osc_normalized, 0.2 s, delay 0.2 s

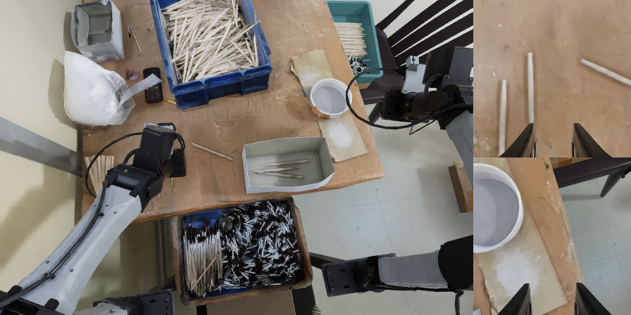R 406 -418 167, 44 -11 -89, -26 -97 -1, 31. L 379 158 89, 48 -7 -88, -9 -100 3, 28. Camera 150 12 760, 29 -4 -96, -15 -99 0

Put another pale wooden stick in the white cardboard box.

[0.000, 0.000, 0.000, 0.000, 0.000, 0.000, 0.36, -0.005, 0.005, -0.070, 0.002, 0.002, -0.001, 0.44]
